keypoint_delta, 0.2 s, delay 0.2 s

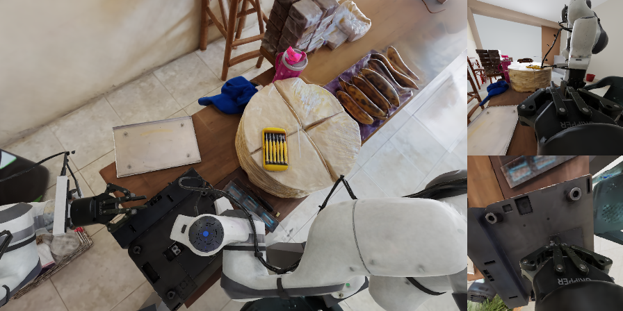R 27 813 7, 2 100 0, 47 -1 -88, 0. L -159 669 97, 98 0 20, 20 0 -98, 21. Camera 914, 14 93 35, 99 -15 0

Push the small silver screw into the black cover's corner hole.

R496502502495500498491500506 L500500500501500495499500504
